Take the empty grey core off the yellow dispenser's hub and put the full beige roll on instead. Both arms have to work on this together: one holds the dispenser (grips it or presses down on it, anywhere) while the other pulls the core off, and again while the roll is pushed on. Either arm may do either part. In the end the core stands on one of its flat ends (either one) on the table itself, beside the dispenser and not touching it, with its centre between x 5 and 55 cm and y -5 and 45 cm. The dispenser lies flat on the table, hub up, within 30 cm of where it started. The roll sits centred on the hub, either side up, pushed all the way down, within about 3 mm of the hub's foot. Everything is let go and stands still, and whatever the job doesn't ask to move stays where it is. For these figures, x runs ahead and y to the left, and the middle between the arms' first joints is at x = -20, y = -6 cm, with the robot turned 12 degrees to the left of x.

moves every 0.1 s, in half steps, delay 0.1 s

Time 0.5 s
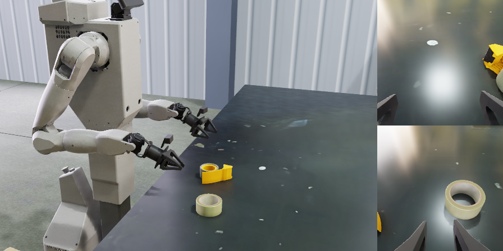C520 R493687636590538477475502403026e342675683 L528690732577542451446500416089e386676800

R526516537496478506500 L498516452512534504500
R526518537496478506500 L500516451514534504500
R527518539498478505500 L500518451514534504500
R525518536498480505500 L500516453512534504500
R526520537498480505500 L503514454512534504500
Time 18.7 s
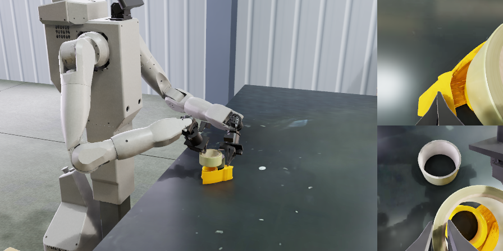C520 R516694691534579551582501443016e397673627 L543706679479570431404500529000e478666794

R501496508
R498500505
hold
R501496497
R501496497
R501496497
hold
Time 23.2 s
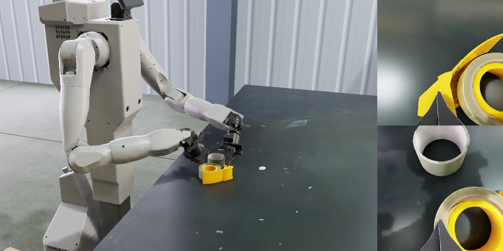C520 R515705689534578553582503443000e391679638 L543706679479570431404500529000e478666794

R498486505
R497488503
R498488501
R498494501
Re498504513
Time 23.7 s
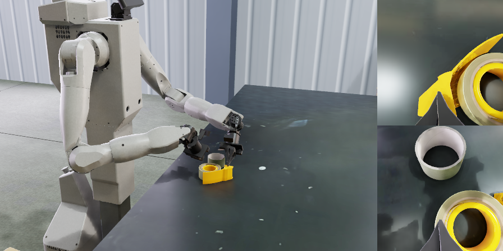C520 R515702690534577554582504443000e391679640 L543706679479570431404500529000e478666794

Re498504513
hold
hold
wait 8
R499478496 L501480504
R495454491 L503458508
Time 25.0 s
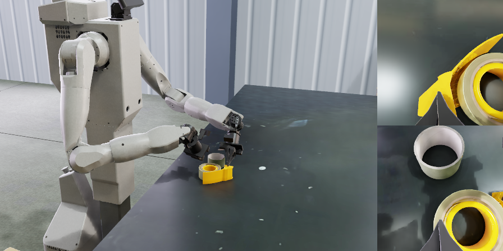C520 R515701690534577554582504443000e391679639 L543706679479570432404500529000e478665795

R487422475499500498540 L509422525499500498540
R480406456497500499540 L522392543497500497540
R483418453497502499540e499488468 L528394543494500496540
R489438462497502499522e501494485 L529412534496500495521
R495470487499500498509 L513446512497502497508
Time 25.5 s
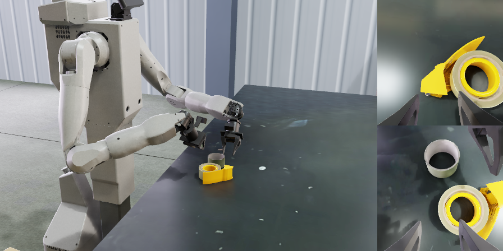C520 R511682681535578552581502442047e391677633 L545692688480571433404499528048e479663800

R494494506 L506466500
L504474494
L504476494
L504474494
L503482497
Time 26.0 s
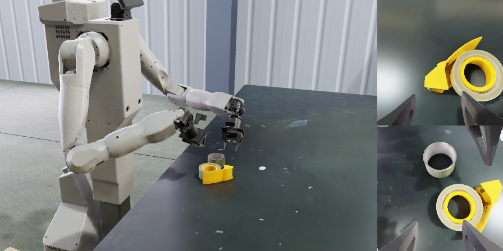C520 R510681683534577553582503443048e392677633 L545690688479571432404499528049e481662802

L504488499
L504492501
L504494501
hold
hold
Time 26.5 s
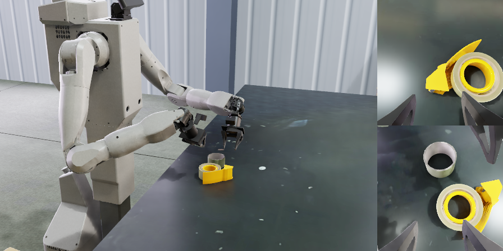C520 R510682683534577553582503443048e392677633 L545688688479570432404499528049e481662802

hold
hold
hold
hold
hold
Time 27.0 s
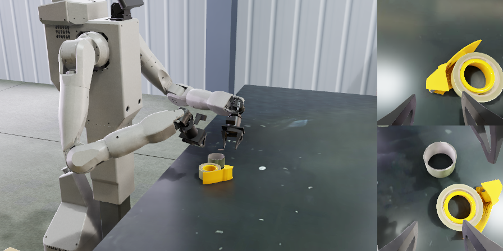C520 R510682683534577553582503443048e392677633 L545688688479570432404499528049e481662802

hold
hold
hold
hold
hold
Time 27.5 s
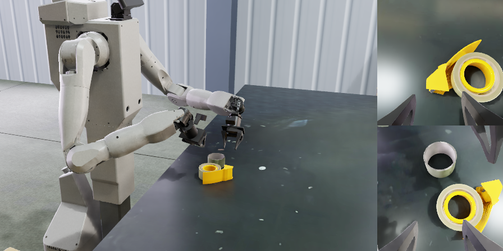C520 R510682683534577553582503443048e392677633 L545688688479570432404499528049e481662802

hold
hold
hold
hold
hold
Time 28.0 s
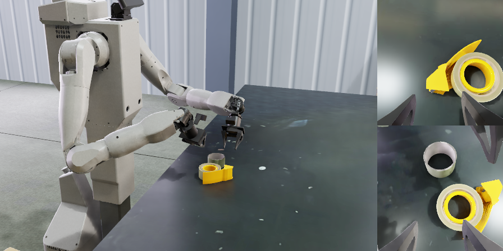C520 R510682683534577553582503443048e392677633 L545688688479570432404499528049e481662802

done
